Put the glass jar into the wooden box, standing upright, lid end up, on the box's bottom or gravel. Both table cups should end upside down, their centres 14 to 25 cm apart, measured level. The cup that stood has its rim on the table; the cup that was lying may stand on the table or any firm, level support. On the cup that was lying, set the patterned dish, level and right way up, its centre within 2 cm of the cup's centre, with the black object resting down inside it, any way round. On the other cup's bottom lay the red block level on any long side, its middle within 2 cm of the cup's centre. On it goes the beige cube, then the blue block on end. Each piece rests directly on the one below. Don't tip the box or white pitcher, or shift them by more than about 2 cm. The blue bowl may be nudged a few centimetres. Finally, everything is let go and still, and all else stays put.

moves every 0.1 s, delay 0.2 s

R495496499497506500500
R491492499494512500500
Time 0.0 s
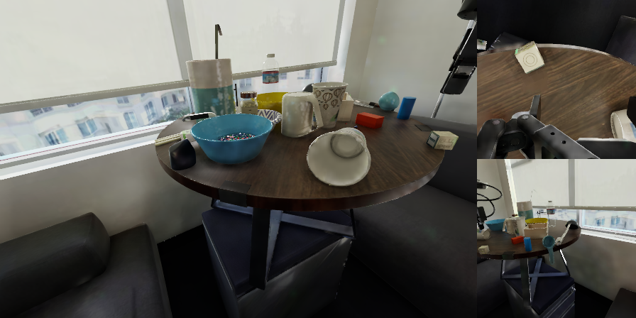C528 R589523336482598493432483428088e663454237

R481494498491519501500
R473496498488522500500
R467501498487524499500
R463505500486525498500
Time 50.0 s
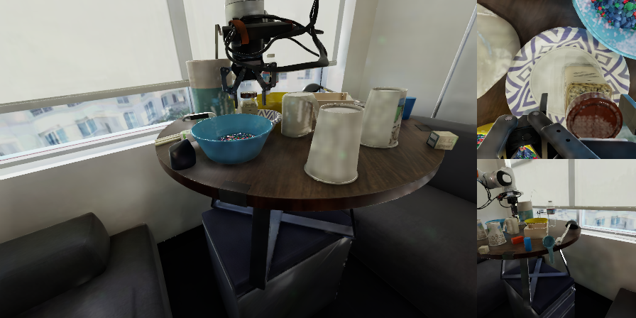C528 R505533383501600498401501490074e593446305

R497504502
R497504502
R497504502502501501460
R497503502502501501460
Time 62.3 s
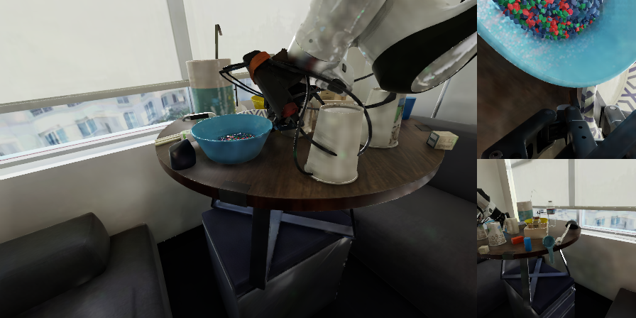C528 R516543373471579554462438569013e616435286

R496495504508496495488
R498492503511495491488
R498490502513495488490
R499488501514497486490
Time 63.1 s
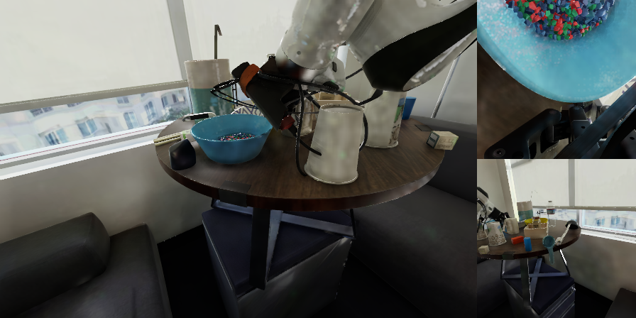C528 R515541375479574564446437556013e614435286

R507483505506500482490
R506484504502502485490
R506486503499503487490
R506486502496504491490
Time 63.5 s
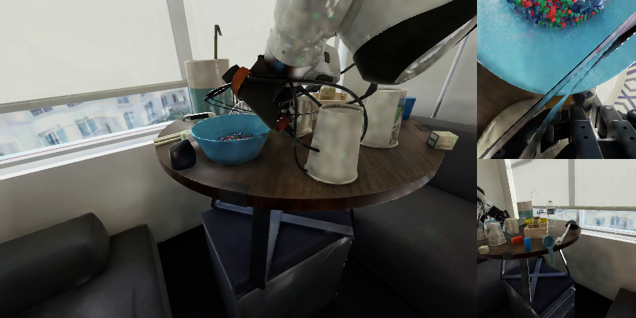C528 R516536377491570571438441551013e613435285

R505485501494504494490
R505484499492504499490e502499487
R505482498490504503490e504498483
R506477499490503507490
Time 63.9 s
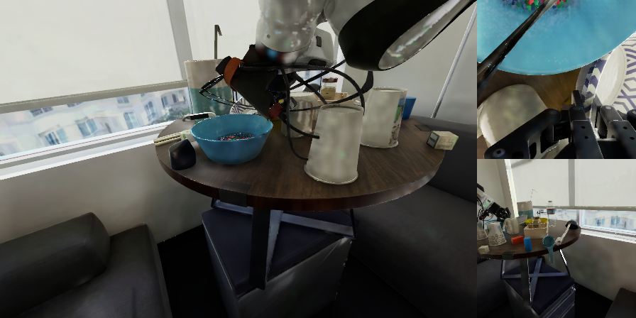C528 R516533378497573569439444556013e613435285

R506473499491503511490
R508471499492502513490
R510470499493502515490
R514466496494496509490
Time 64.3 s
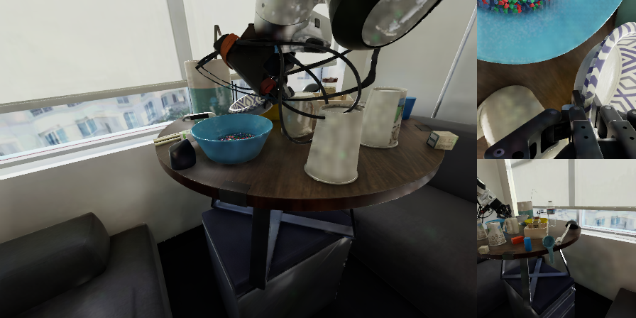C528 R515528379493579561448445565013e613435283

R518462491495491503490
R520463478494484498490
R521465467493478496490
R524472456493474495490
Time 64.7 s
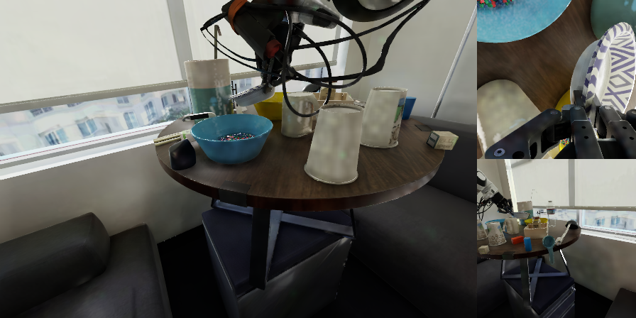C528 R515519381483582555452444568012e617434278

R528478450493473495490
R532484445493472496490
R534488443493471497490
R536491443493471499490
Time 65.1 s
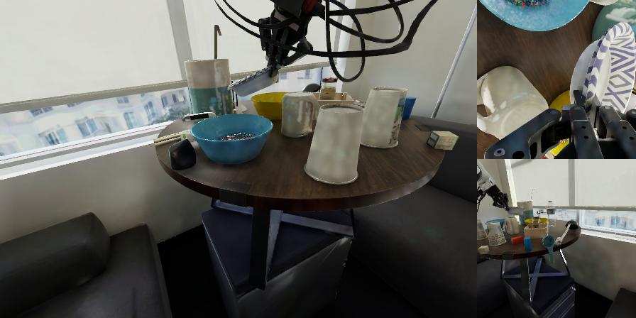C528 R518510373474585545437450559012e624434270

R537493442493472500490
R537496442494472501490
R537497442494472502490
R538498442494471504490
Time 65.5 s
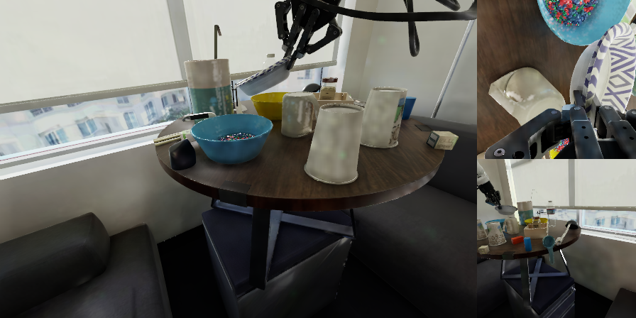C528 R525506362466588533423454544012e637436263

R538499442494471505490
R538500442494471507490
R538501441494470508490
R536503443494471510490
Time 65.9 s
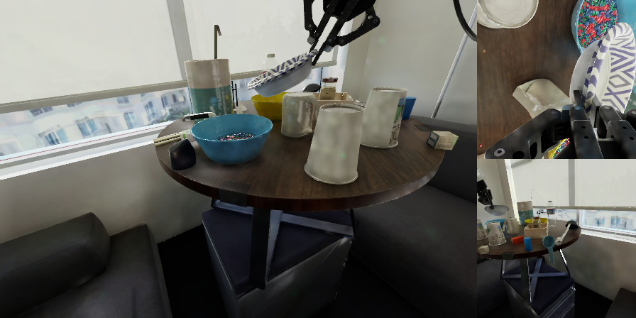C528 R534504350459589521415454527012e651440259

R533504447495472510490
R527504452495475510490e553535491
R522506457496477510490e546532494
R517507462496479510490
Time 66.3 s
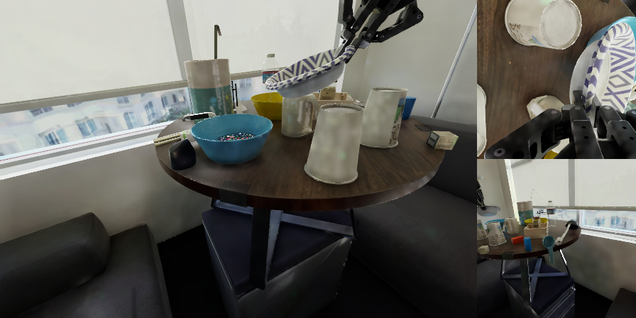C528 R543504340451587509413451509012e665446256

R513508466496481509490
R510508468496483509490
R508507470496484508490
R505508472496485508490
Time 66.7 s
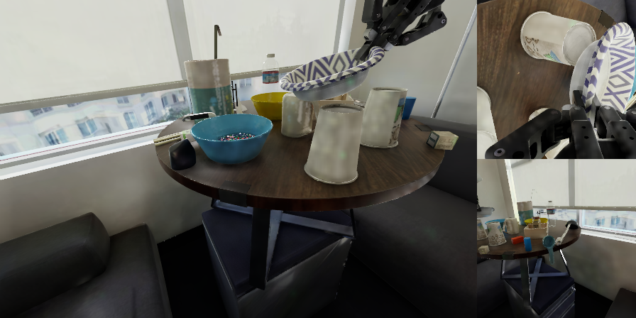C528 R548505335446584501416446497012e673452255

R503509474496486508490
R501510476496486508490
R500509477496488507490
R499506479496490506490
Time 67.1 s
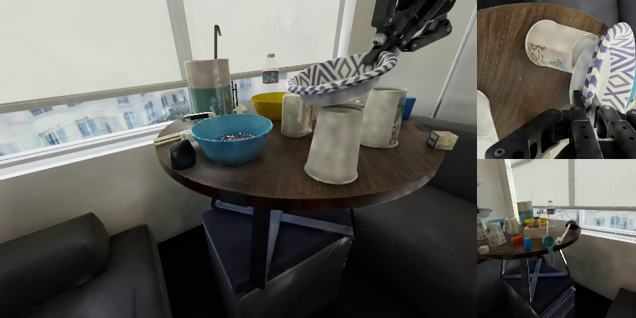C528 R550507333443582496418443491012e677455255

R498504479497492505490
R497503479497492505490
R497503480497493505490
R497503480497493505490
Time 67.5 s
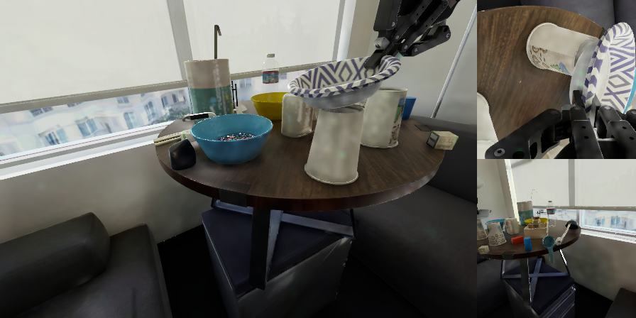C528 R551508333442581494419442489012e679456257

R499502483497494504490
R500501488498496503490
R501500494
R501499498
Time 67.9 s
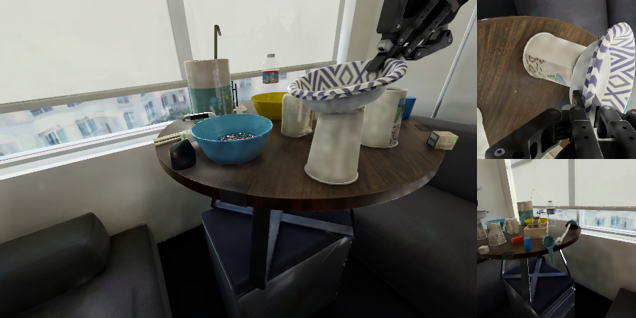C528 R550509329440579489422439486012e680457257

hold
hold
R500500502
R500500502
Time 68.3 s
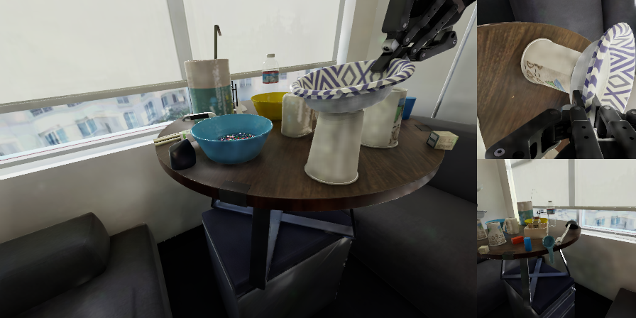C528 R550509327439578488423438485012e682458257

R500500502
R500500502
R500500502
R500500502
R500500502
R501501502498500506490
R503502502497500513490
R503505502496500517490
R503508500497501518490
R501509496499501514490
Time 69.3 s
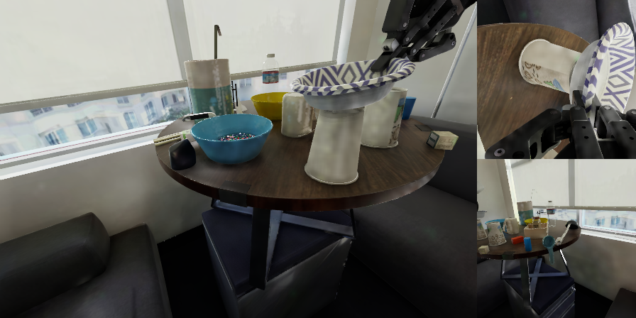C528 R551509328434574485427432487012e683460257

R500508494500501510490
R498505494501500506490
R497503496502500505490
R497502498502500504490
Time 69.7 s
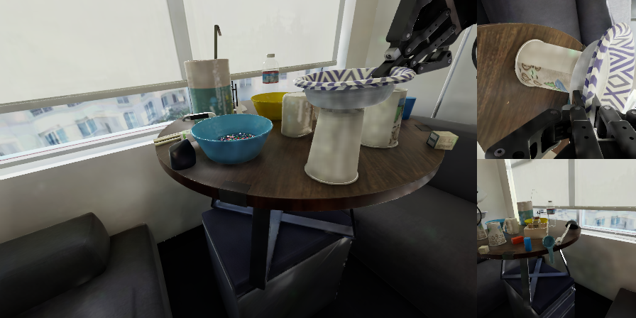C528 R552511328428567483433426490012e687463257

R497502498502501503490e502504496
R497502498502501503490e501503496
R497502499502501503490
R498502500502501502523
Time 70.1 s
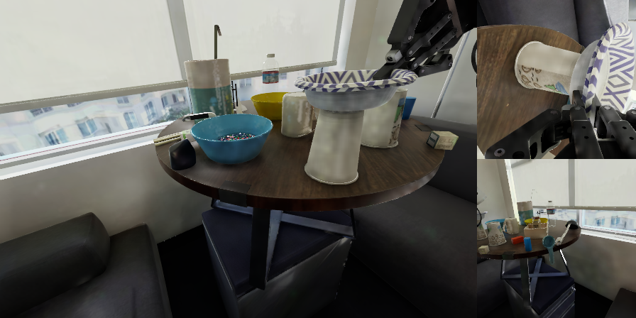C528 R552512328427566483435425489012e687464257

R498502501503501502523
R506493502503501502523
R513484503502501501513
R519471505
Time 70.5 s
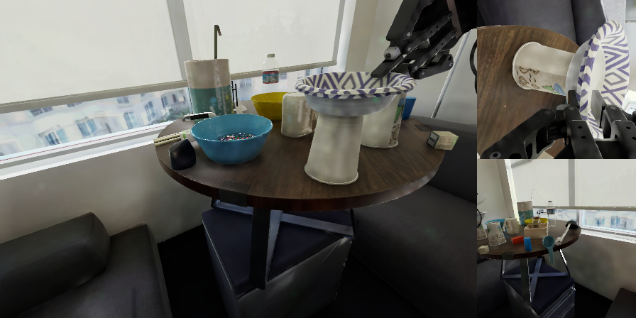C528 R551512328426565483436424489030e688465256

R523462505
R510460508502499498500e494497492
R495463510503498496500e488482507
R477474510507494491500
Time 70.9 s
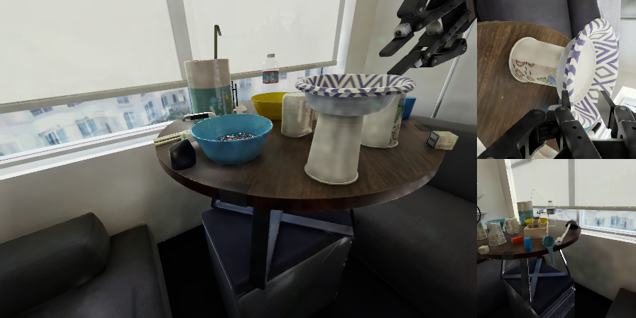C528 R555503329424563485438423488035e688466254

R463484510510490487500
R453494511511487484500
R448501514513485483500
R446506517514484482500
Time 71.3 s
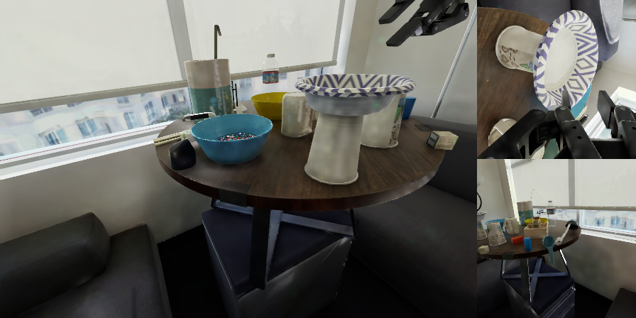C528 R551496330427567486436426479035e684462256

R446508519514484483500
R446509519514485484540
R447509519514485484540
R447510518514484485540
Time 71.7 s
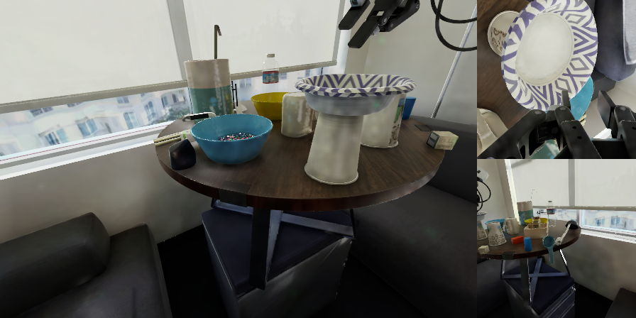C528 R535497332441579484431441459038e670447269

R448511517513484485540
R449512516512484485533
R450514515512483484524
R451514514511483484515
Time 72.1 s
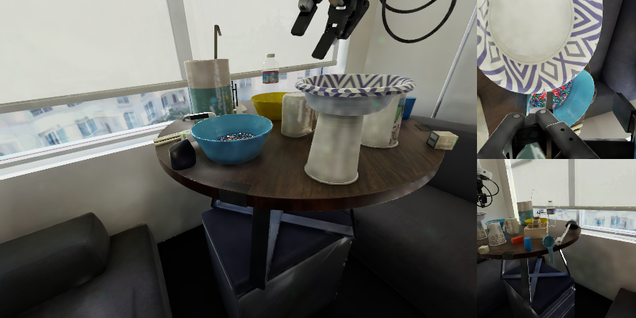C528 R523500334451586486432452445069e656439277

R451515514511483484506
R452515514510483484500
R452516514510483484500
R452517514509483484500
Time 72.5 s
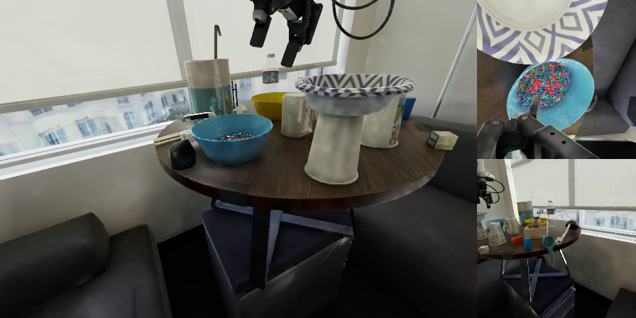C528 R510504336464593487437466430089e637434283

R452517514509483484500
R452518513509482484500
R453519513509482485500
R453520513508482485500
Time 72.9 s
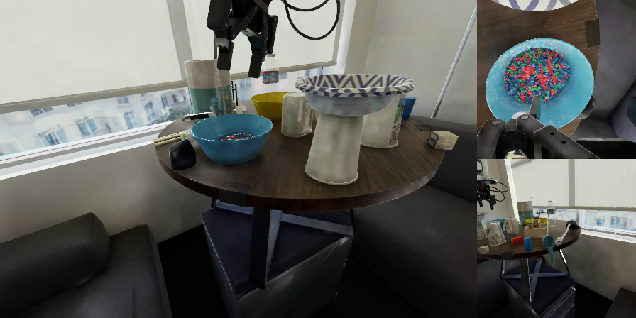C528 R497510338478597488446478419089e618435288

R454520513508482484500
R455521514508482484500
R455521514508482484500
R466515512506487488500
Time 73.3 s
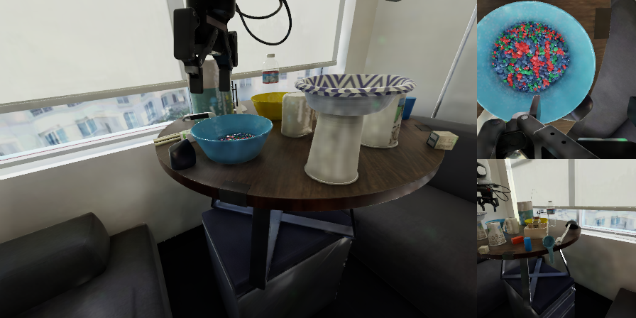C528 R485517339491599490460487409089e598440291

R469514512506488489500
R474512512506489489500
R477510512505489489500
R481507511505492491500
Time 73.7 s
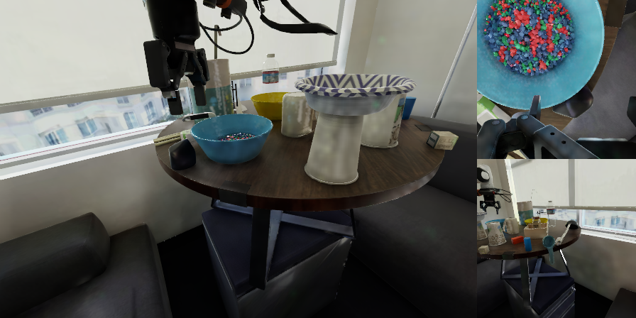C528 R475524340503600492472493404089e582449294

R484508511505495494500
R488507511505497495500
R492506510504498496500
R494504509504499497500
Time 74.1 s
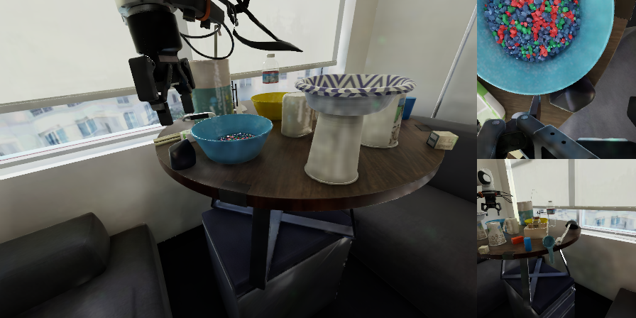C528 R469528340509599494479496402089e573456295

R495504508503499497500
R496504507503499497500
R496504507503499497500
R497503506503499497500
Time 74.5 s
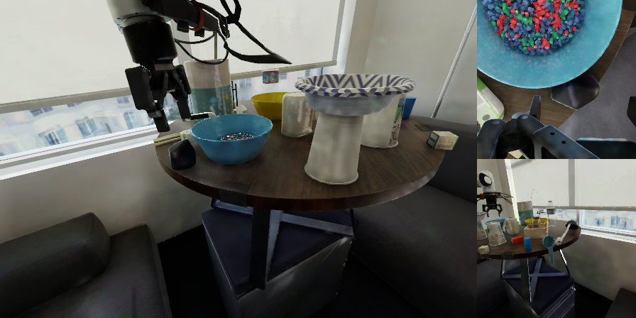C528 R467530341510599495480497402089e570460296

R498500505503499498500
R500498505503499498500
R501496505503500498500
R501496505503500498500
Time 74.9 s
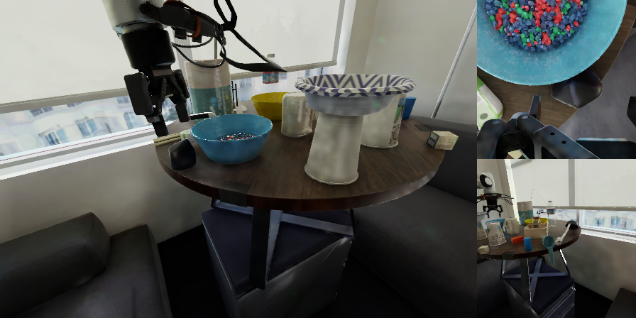C528 R466532342511599495481497402089e569461297

R501496505503500498500
R501497504503500498500
R501499503
hold
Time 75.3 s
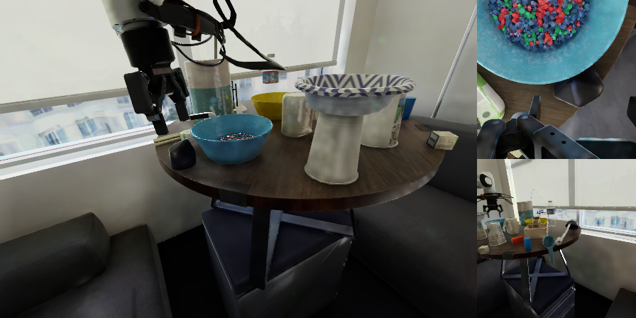C528 R466531342511599496481498402089e569461297

hold
hold
hold
hold
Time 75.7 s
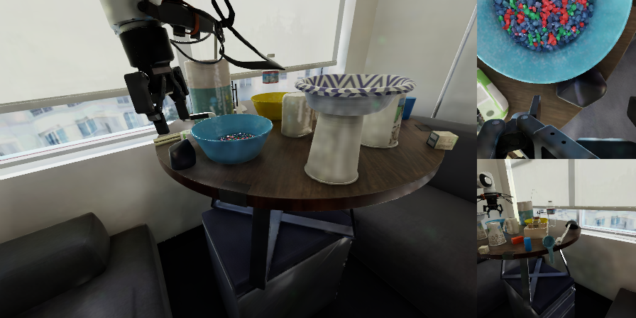C528 R466531343512599498481500402089e568462297

hold
R499508498500494505500
R499518496501489510500
R500529496501487512500
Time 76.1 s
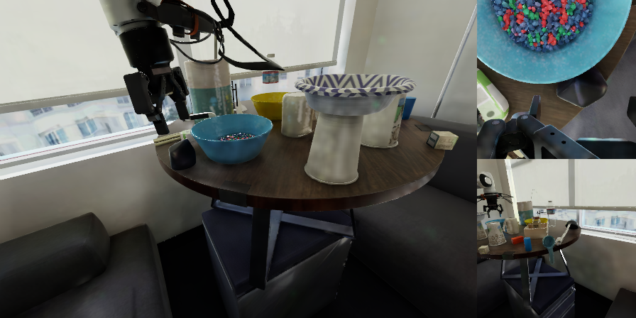C528 R466531343512599498481500402089e568462297

R507535494500488510500
R512530493500491507500
R513524493500494504500
R512515494500496503500
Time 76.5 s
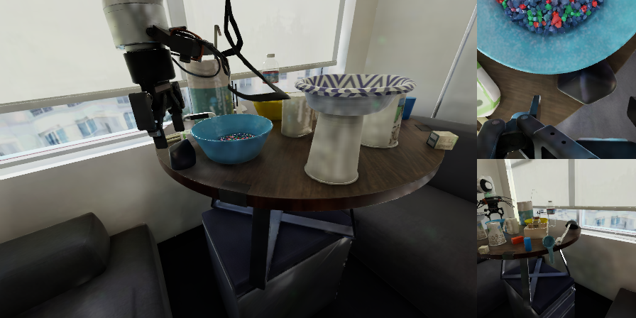C528 R462540343504600500489500401089e570459296

R511509495500496503500
R509504497500497503500
R509501497500497503500
R508500497500497502500
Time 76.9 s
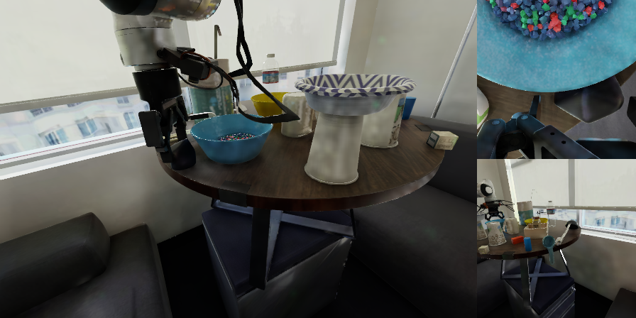C528 R464546343503600500492500400089e571458296

R508499497500497502500
R507499497500498502460
R507499498500498502460
R507499498500498502460
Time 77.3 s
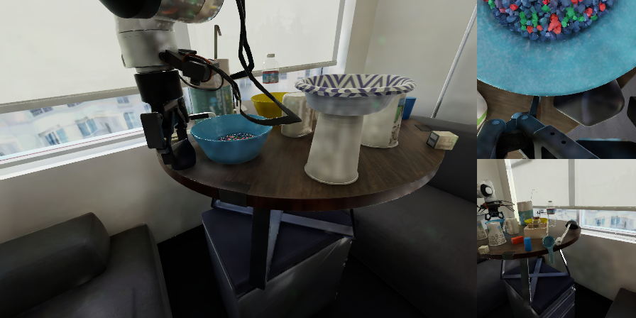C528 R464546342503600500492500400087e572458295

R508500497500498502460
R509503497499499501460
R508505497499499500460
R502495496499500499460
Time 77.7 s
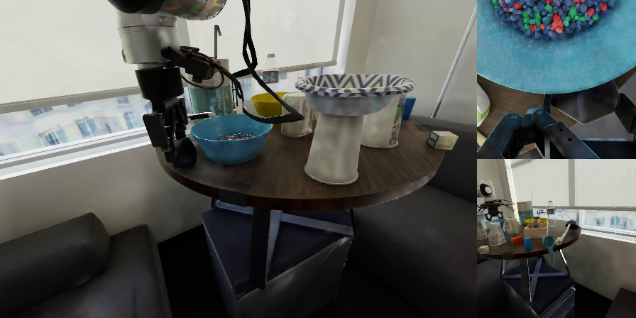C528 R464545343500600500494500400068e573456295

R496483497
R491469497
R489458497
R492452497
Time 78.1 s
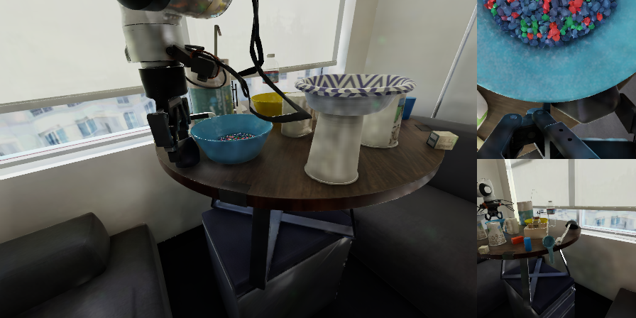C528 R465544342500600500495500400068e575454295

R495451497
R507455496
R517460495500502498490
R527465494500502498490
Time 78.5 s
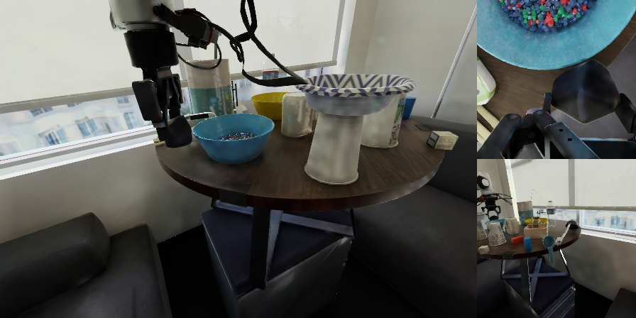C528 R464531340498600500496499400068e577453294

R534469494501502497490
R541472493501502497490
R544474492500503497490
R547476491500505497490
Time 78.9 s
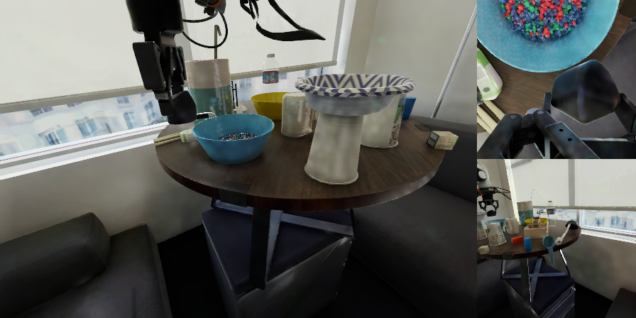C528 R470520338498600499497499400068e583448292

R548478492500506497490
R549479492500509497490
R549480492500512498490
R549480492501514498490
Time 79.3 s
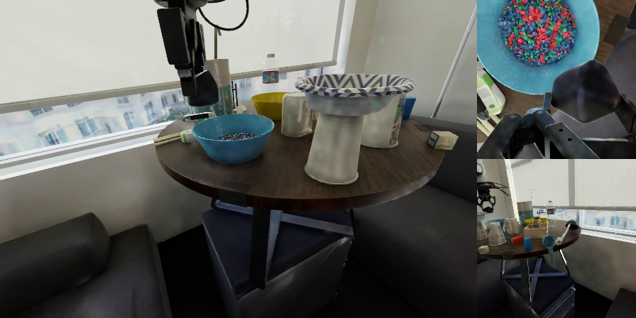C528 R483512336499600499494499400068e596441290

R549481492501516498490
R549481492500517498490
R549482492500518498490
R549483493500519498490
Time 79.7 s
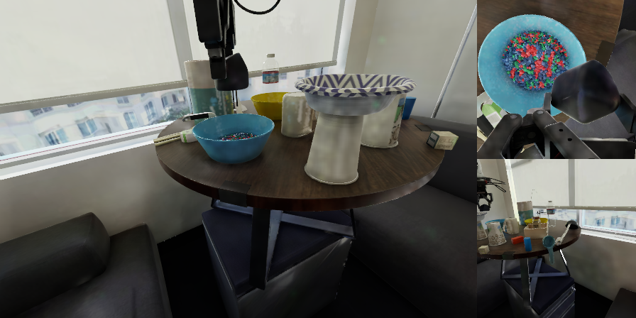C528 R495507333499600499484499401068e607437288

R548484493501519498490
R548485494501520499490
R548485494501521499490
R549486494500522499490
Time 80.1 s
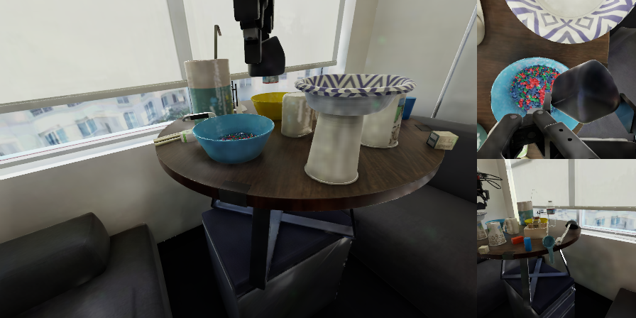C528 R508503330499600499468499405068e621434285

R550487494500522499490
R550490495501522498490
R550493496501521498490
R547501497501516498490
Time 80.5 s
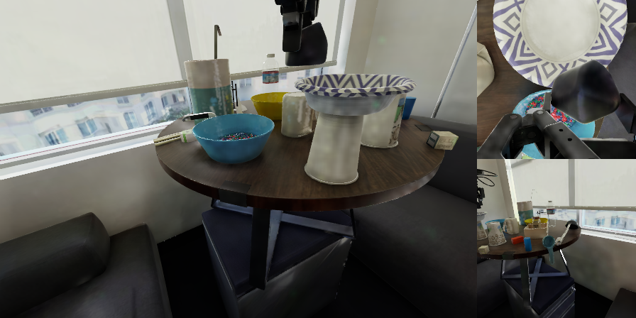C528 R523501327499600498450498414068e636434282

R542507498501511499490
R530506500502507499490
R517511503502505499490
R505513505502505500490
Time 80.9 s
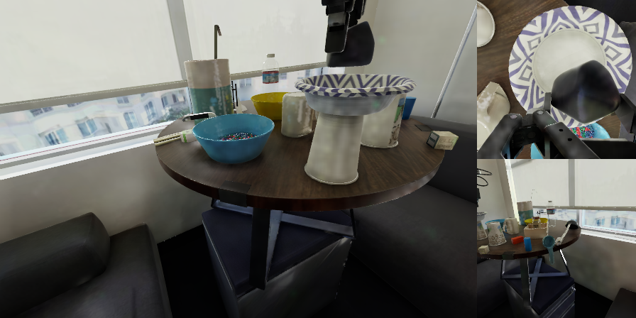C528 R537503324500600498441498419068e647436280

R498515507502504500490
R495513509502504499490
R495509510502504499490e489497495
R494505511502504500490e489497495
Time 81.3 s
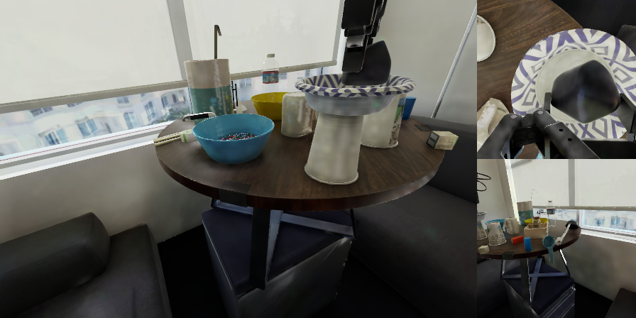C528 R539509323500600498441498419068e651437278

R494503511502504500490
R493502510502504500490
R493499509501504500490
R492498509501504500490
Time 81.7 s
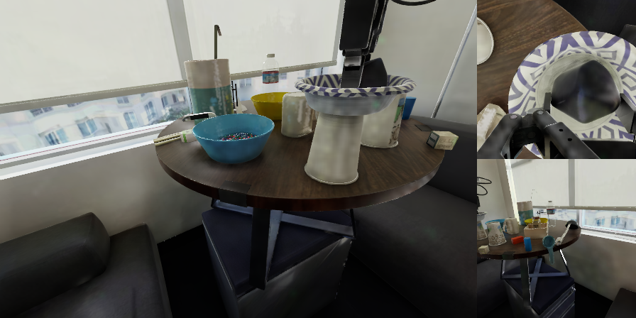C528 R540514323500600499441499420068e651437277

R492498509501504500490
R492497509501504500490
R492495509501504500490
R492493509501504500490
